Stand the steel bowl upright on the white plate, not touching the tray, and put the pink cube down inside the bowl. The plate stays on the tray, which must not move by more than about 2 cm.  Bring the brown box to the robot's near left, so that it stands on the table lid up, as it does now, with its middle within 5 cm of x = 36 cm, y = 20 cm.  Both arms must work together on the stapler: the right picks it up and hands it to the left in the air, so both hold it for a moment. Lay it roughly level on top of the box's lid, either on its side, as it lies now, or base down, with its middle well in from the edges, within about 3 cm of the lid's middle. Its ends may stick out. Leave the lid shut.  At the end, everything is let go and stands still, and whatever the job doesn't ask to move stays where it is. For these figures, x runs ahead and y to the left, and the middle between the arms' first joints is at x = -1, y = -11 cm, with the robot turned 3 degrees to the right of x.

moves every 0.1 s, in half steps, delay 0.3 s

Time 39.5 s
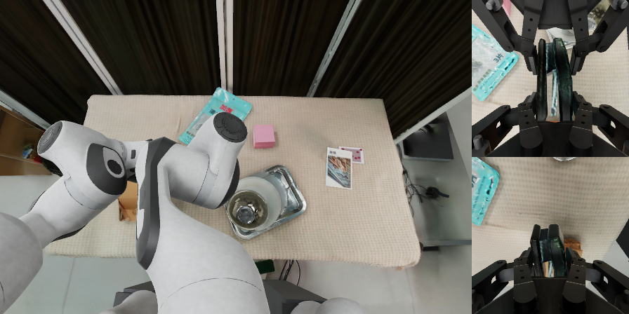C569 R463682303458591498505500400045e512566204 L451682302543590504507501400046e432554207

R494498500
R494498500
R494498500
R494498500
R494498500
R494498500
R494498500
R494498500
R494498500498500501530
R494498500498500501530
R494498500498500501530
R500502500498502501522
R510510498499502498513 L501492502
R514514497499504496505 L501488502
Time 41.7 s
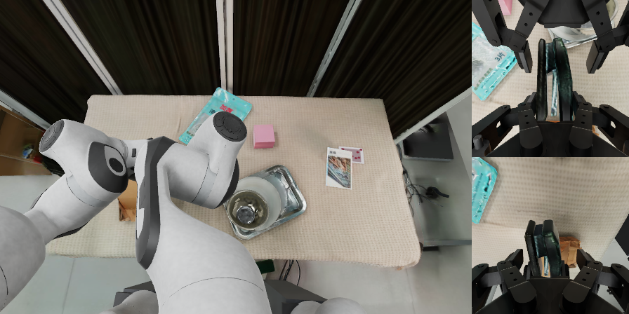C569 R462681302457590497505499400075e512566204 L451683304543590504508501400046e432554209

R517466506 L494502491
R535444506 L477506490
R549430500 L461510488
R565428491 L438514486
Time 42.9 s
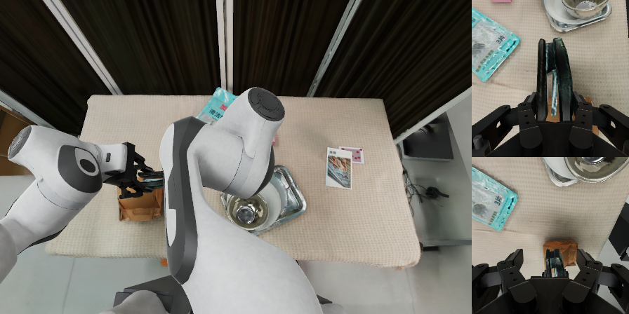C569 R479665306459591499503500400075e520562197 L436684301543590505507502400046e430554209

R549548478493474477478 L420544493494506502490
R548566481493470471488 L423550496494506502490
R537560485493474477500 L442544499494506502490
R534566489492472475500 L451548500494504502490
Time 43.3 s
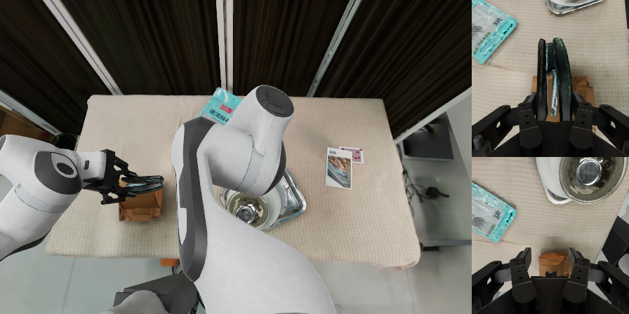C569 R488667305466594496507499400048e520562198 L423687298543590506507503400046e428554211

R534570493493470472500 L458552502494504502490
R527558498496474478500 L465546505
R528560500496474478500 L471548507
R530556501498474479500 L474546510
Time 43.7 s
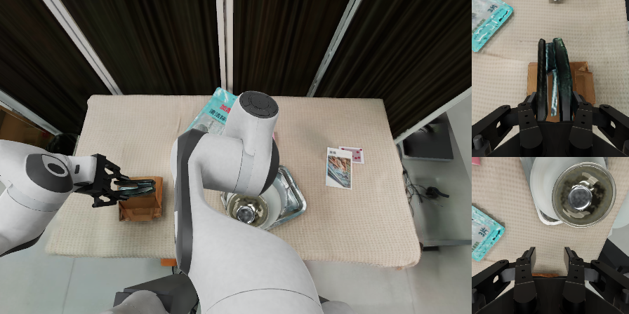C569 R494677301482598490517493402041e518563201 L417692297544590504506502400046e426554216

R530548505499476481500 L477540511
R532546505500478483500 L479532513
R533540506500480485500 L481526512
R532534505501482487500 L483520511
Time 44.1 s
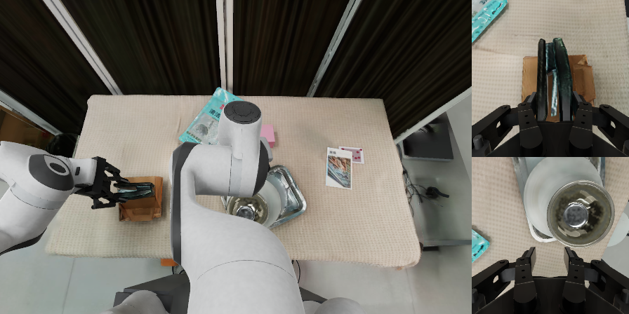C569 R498687299493599485524487404041e514565206 L415696296544590502504500400046e425555221

R530530505502484488500 L483518511
R527524504501486491500 L483516511
R525520503502488493500 L483516511
R525518503502490495500 L487516510
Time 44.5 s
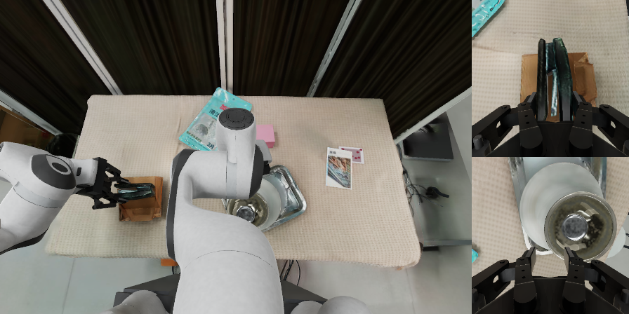C569 R502693299501599484529484406041e510568208 L414698296544590501504500400046e424555224

R522516502501490497500 L491512506
R522516500501490497500 L497508503
R520516501501490497500
R514510503502490499500
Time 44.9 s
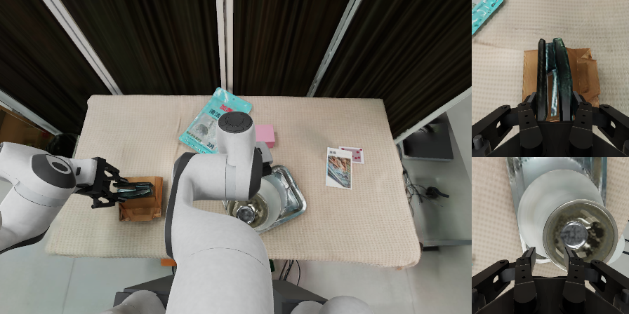C569 R504696299504599483530483406041e508570209 L413699297543590502505500400046e424556225

R510506503502492499500 L503496501
R506504504502492499500 L502496499
R506502504503492501500 L501496497
R504502505503492501500 L501496497
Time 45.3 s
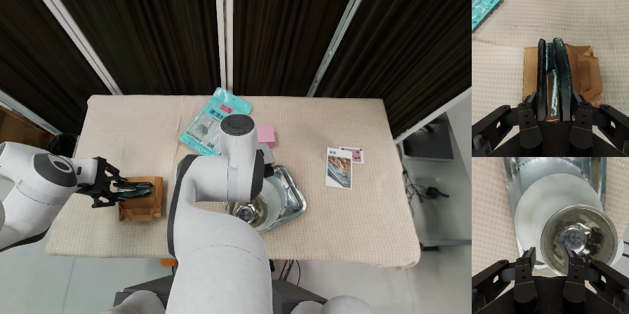C569 R506698298505598483530482406041e507570209 L412700298543590502505500400046e423556227

R504502505503492501500 L501496497
R503502503500494500500 L501496497
L501496497
L501496497
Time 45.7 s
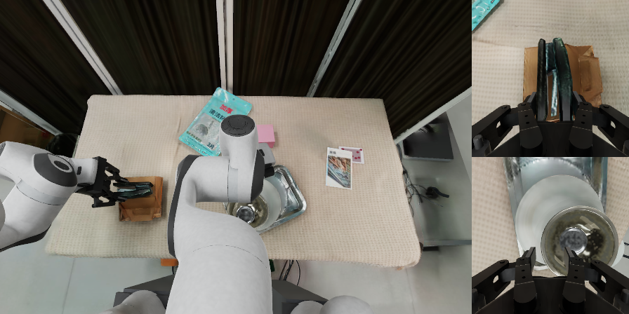C569 R507698298505599484531483407041e507570209 L412700298543590502505500400046e423556227

L501496497
L501498497
L503498497
L503500497
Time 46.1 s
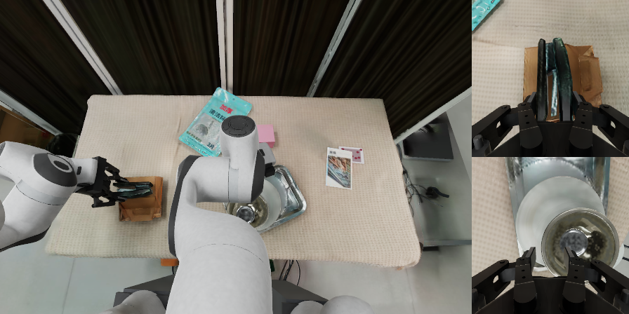C569 R507699299506599484533483407041e507570210 L412700298543590502505500400046e423556227

L502500495
L502500495
R497498499 L502500495
R496498500
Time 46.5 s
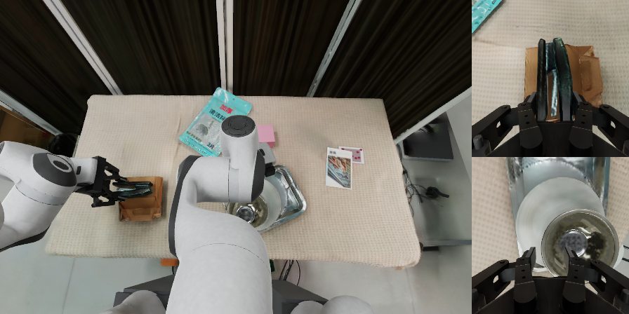C569 R507699299506599484534483407041e507570210 L412700298543590502505500400046e423556226

R496498500
R496498500
R497498499
R497498499
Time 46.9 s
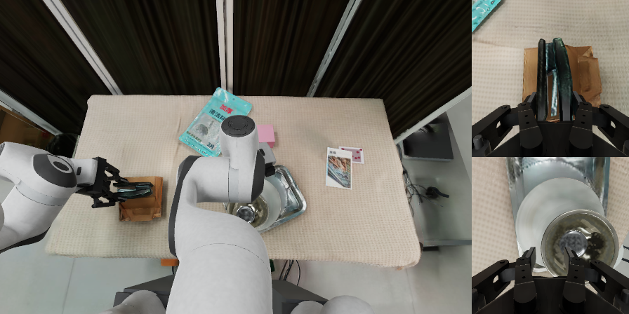C569 R507699299506599484534483407041e507570210 L412700298543590502505500400046e424556226

hold
L500500500500500500539
L500500500500500500539
L500500500500500500539
L500502500500500500532
L499504498500500500524
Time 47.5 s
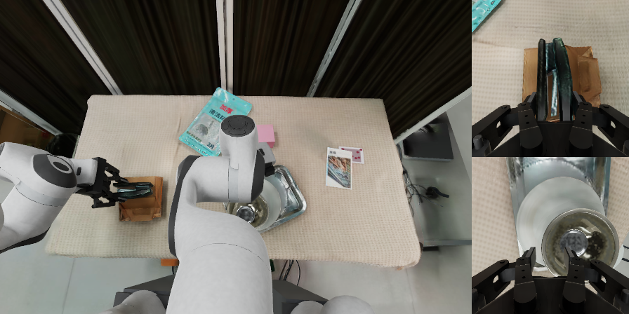C569 R507699299506599484534483407041e507570210 L413700298543590502505500400049e424556226

L499506498498500501516
L499506498498500501507
L500504500
L500504500
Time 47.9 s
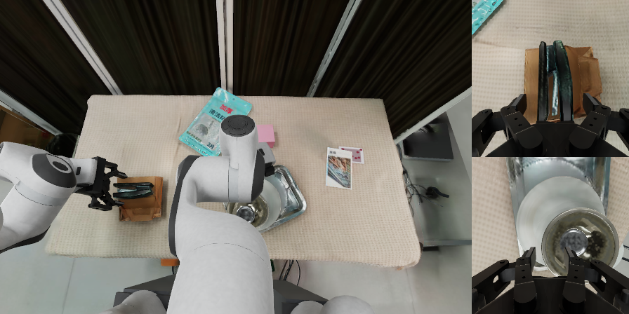C569 R507699299506599484534483407041e508570210 L412699298543590503505501400081e424556226

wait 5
R500508500493500503500 L492488501
R500518500485500506500 L483470500
R499530503476500510500 L472444500
R498538507468498512500 L461420500
R497542510470496512500 L459404499
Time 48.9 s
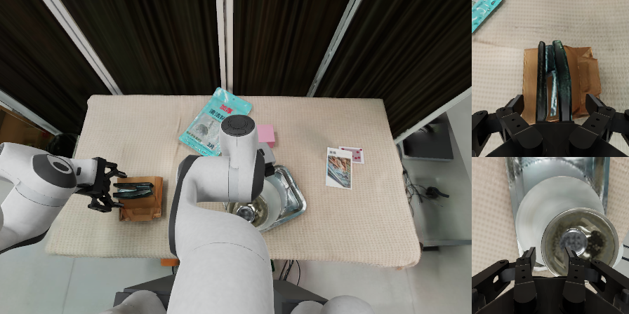C569 R507699298506598483533482407041e508570211 L412699297543590502505500400085e424556225

R495544510477496511500 L461402498
R495546509481496507500 L468412495
R493540505487496505500 L480436493
R493542503493496503500 L484448491
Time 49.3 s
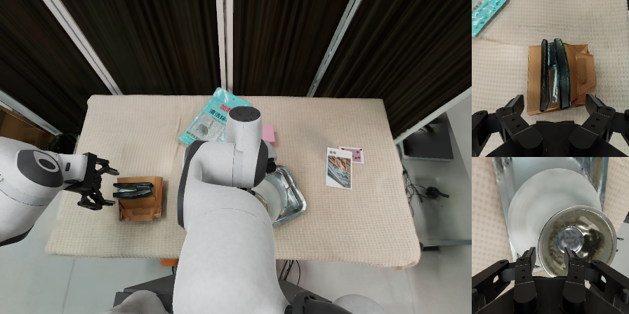C569 R507702298501595469533470410041e508572220 L408692298541591502505500400085e424555220

R493540503496496501500 L486456491
R494540500 L486458493
R496536500 L484460493
R498534501 L486462493
